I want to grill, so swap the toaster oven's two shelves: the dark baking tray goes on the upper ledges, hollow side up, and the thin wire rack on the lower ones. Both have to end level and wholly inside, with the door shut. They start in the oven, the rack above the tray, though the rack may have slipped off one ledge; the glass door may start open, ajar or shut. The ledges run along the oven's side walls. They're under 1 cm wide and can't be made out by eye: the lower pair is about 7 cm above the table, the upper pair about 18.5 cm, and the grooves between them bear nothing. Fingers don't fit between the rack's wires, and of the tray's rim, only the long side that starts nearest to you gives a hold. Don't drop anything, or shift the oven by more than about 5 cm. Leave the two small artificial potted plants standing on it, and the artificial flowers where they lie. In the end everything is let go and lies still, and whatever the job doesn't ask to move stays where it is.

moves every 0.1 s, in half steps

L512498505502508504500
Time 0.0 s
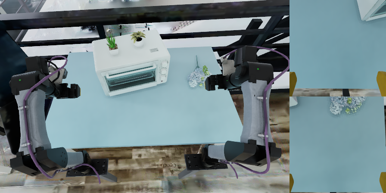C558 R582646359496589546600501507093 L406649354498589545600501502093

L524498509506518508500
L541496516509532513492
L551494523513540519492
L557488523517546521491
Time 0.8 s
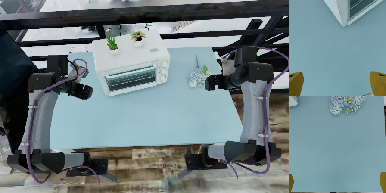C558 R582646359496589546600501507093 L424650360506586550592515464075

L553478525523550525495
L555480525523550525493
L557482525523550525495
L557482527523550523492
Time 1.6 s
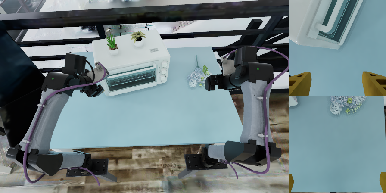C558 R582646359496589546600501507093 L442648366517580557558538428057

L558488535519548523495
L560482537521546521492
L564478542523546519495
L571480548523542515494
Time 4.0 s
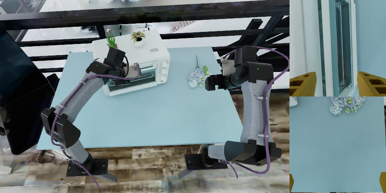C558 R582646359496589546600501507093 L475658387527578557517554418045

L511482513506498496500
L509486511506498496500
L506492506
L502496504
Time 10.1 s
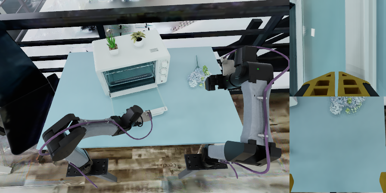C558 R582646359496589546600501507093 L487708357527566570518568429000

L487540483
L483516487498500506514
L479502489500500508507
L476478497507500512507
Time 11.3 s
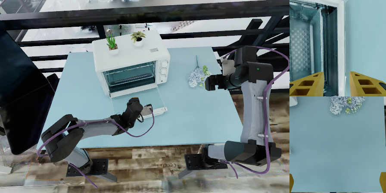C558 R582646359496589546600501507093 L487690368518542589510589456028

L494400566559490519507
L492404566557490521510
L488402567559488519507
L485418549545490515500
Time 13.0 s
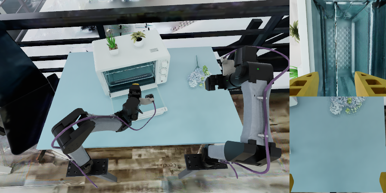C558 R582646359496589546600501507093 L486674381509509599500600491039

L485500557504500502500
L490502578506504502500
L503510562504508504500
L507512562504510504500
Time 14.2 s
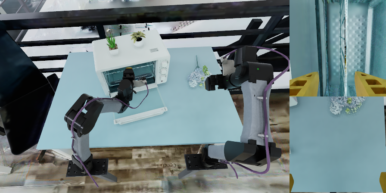C558 R582646359496589546600501507093 L476673410505501600499600499039

L514518529498510502500
L513522527498510502500
L508518529498508502500
L510518529498508502500
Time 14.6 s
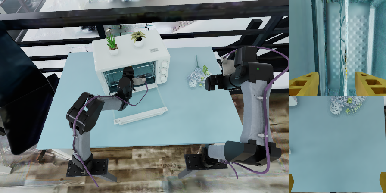C558 R582646359496589546600501507093 L475674414506501600499600499039

L513518521498508502500
L513518517496508502500
L513518519496508502500
L513518523496508502500
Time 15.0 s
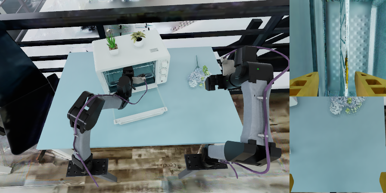C558 R582646359496589546600501507093 L475674416506500600499600500039

L511520525496508502500
L511520521496508504500
L513520515496508504500
L516520509496508504500
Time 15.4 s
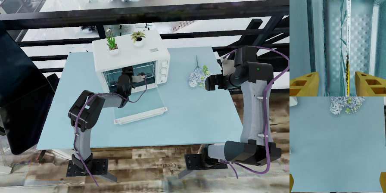C558 R582646359496589546600501507093 L474674419506500600499600500039

L516520507494508502460
L516520507496508502460
L516520507496508502483
L514514505498506502500
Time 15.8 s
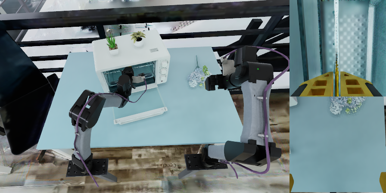C558 R582646359496589546600501507093 L474676419507502600499600498004

L514502503498506500500
L514502499498506500500
L512502499498506500496
L510502499
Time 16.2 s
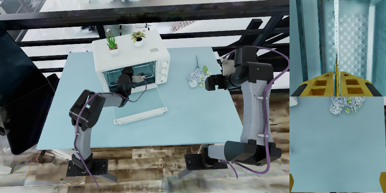C558 R582646359496589546600501507093 L474676420507502600499600498004

L508502498
L508504498
L508504498
L508502498
L508504498
L508502498
L508502498
L506502498
L506502498
L506502498
L506502498
L506502498
L506502498
L506504498
R496502508506492494500 L507496482
R491506516511482489500 L510490467500500502496
R485508525519470483493 L515490443
R480500533529462478493 L521488417
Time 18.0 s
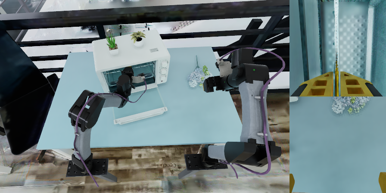C558 R581649360495589545599499512091 L474676419507502600499600498004

R482490537536460474491 L526488397
R482484541538460474495 L528490391
R488482539533466478500 L521492407
R488484539531466478495 L521492407
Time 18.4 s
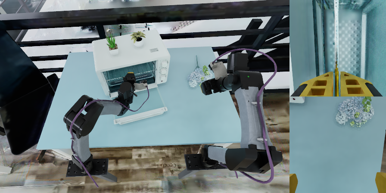C558 R578652364495584555594486531083 L478676405509503600499600497004

R486486539531466478495 L522492401504496502496
R484484533529468480500 L519490407504496502497
R480482535531466480495 L519490405504496502496
R480480537533464480495 L521490403504496502496
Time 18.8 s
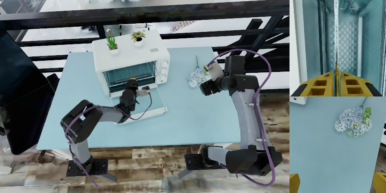C558 R577654368494580560587475542078 L482676393508503600499600497004

R478480533531466482500 L517490409504496502496
R476480535533464484495 L519490405
R472478536535462482495 L517488403
R472478532533464486500 L515488411
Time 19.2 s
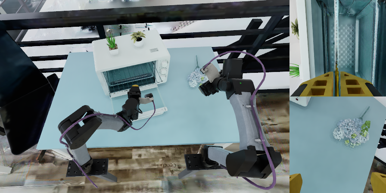C558 R576656371492575566578464551073 L486676381508503600499600497004

R470476534533462484494 L513488409
R470474536535460482494 L513488405
R472474530533464484500 L509488414
R468476532535460482495 L501484418
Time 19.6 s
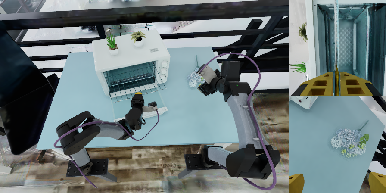C558 R574658375487570570567453558068 L490675369509503600498600497004

R466474536537456480495 L492480423
R464476540541452478493 L472460430
R462476542541448478495 L453438443502492498496
R466476540539452478493 L408412467504478494496
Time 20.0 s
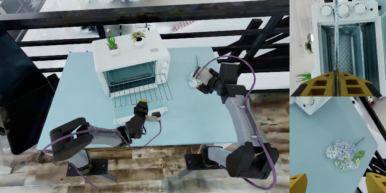C558 R570659379479563575549440563060 L496672357523505597494600496004

R468476538537454480495 L383406481504468492496
R470482536533460482500 L381420483502466494496
R474488533529464486500 L379438485498466498496
R478488529527468487500 L375448487496466500496
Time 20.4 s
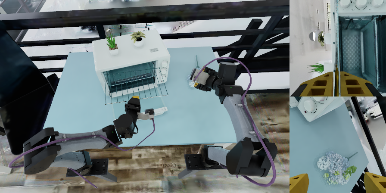C558 R567660383471556577532430563058 L487658353523504597497600496004

R481488525525470487500 L368446489498466500496
R485486519521476491500 L384458494500466498496
R485488519521476491492 L386460496500466498496
R485492521521476491492 L386460496500468498496
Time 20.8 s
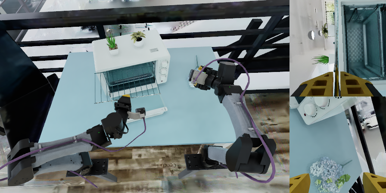C558 R565660385466553578522424561053 L478652350522507597495600494004

R483498521523474489495 L374446495502468496496
R485496517519478491500 L386442496506468492496
R481496517521476491495 L386434496507468490496
R477492519523474489495 L388430496506468492496
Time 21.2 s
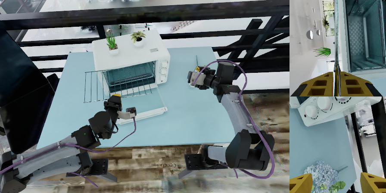C558 R564661387462551577514420559049 L469648349521508597494600493004

R473498519525472489500 L376422493506468492496
R475498515521476491500 L388428492509468488496
R463500514525472489494 L412446495511470491496
R453502515529468488494 L436468500508470492496
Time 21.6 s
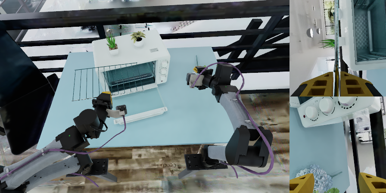C558 R562663389457547577503415553044 L459640347521509597495600492004

R431512510531466488500 L446476505508470492496
R412520503533466488500 L444472507511468491496
R428506502529474492500 L444466507511468489496
R430500498528482496500 L444466507511468489496
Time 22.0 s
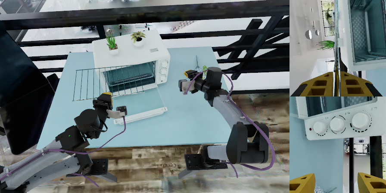C558 R551669389448543574491411545043 L459642347521510597493599491004

R432498496528490498500 L446466507511470489496
R419510487526494499500 L448466505511470489496
R442498493522498501500 L454468503511472491496
R450490499524504505500 L462474504508476492496
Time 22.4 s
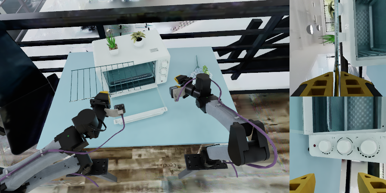C558 R539674385444539573485409538043 L456639348516507598497600493004

R448486499526508507500 L470482502506480494496
R432500490524508507500 L478492503504486498496
R444498493518506507500 L484498501500490500496
R452496499518508509500 L492504500
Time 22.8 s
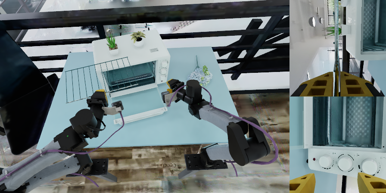C558 R528678381442535574484407532043 L453636348509504600500600496004

R450494499519510511500 L498506500
R434504492519510511500 L502508500
R444500491517508511500 L504508500
R450494497519510513500 L504508500
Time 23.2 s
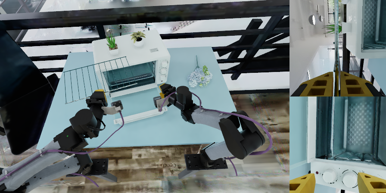C558 R518683378442532575484405528043 L452636348508504600500600496004

R450488499521512513500 L504508500
R436494494521510515500 L504508500
R446490491517508513500 L504506500
R450486495515510515500 L504504500
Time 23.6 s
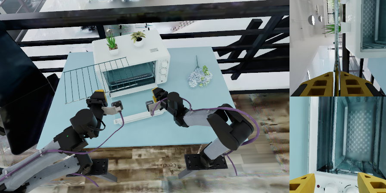C558 R509687376442529576484404524043 L452637348507505600499600496004

R446480497515512515500 L504502500
R430486494513510515500 L504502500
R440480499513508515500
R447460509515510517500
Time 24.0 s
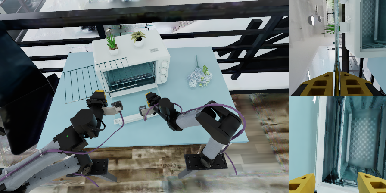C558 R499693372443529577482404522043 L452637348507505600499600495004

R455452514515510519500
R451454511513508519500
R456462508509506517500
R463466508509506517500
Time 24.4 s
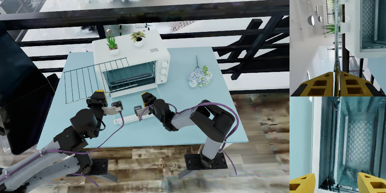C558 R493692372444526579484403520043 L452637348508505600499600495004

R469466508507506516500
R471468508507506516500
R471466508507506516500
R469468508507504514500
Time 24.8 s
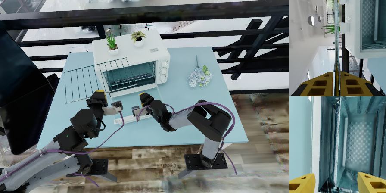C558 R490692371444525579484403520043 L452637348508505600499600495004

R469468508507504514500
R475468509507504514500
R482468507507504514500
R486468507505504514500
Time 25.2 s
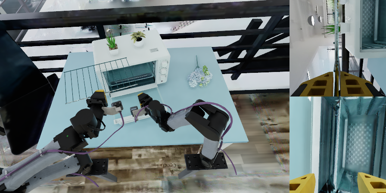C558 R489692371445525580484403519043 L452637348508505600499600495004

R485466509505504516500
R485466509505504516500
R486466507507502514500
R488470505505502512500
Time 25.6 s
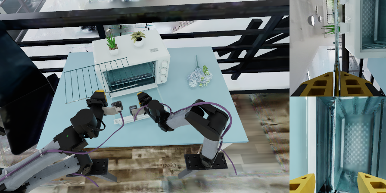C558 R487690372445522580488402518043 L452637348508505600499600495004

R492480504504502508500
R496490504
hold
hold
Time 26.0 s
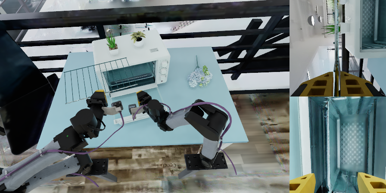C558 R486688372445519581491402517043 L452637348508505600499600495004

hold
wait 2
R497512514498500500500
R494520530494500498500
R489532553488498497500
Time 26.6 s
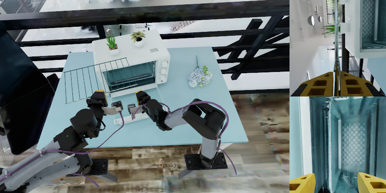C558 R485689374445520581491402518043 L452637348508505600499600495004

R488540569484498497500
R495540560484498495500
R493556556480494493500
R487564553478492491500
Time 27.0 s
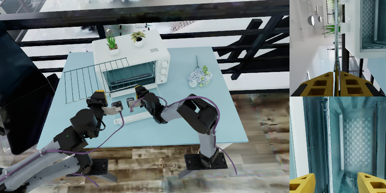C558 R483692385447522582493403521043 L452637348508505600499600495004

R487558549478492491500
R491562556476492491500
R491564558474492491500
R491558546478492493500
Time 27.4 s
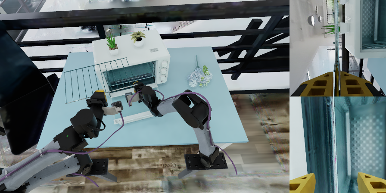C558 R480697396447527580492404527043 L452637348508505600499600495004

R496558538478494491500
R498556530480492491500
R492546534484492493500
R496542536486494493500
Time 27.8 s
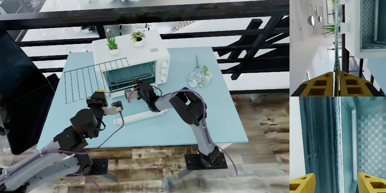C558 R478701402446531578491405531043 L452637348508505600499600495004

R500540536486494493500
R498538534488494493500
R498534534488494493500
R498534532488494493500
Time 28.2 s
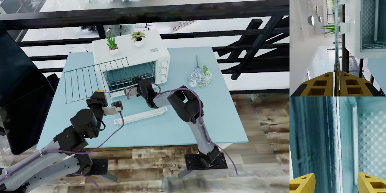C558 R476702408446532578491406532043 L452637348508505600499600495004

R498530530488494493500
R500528530490494493500
R505530520490494493500
R507530510490494493500
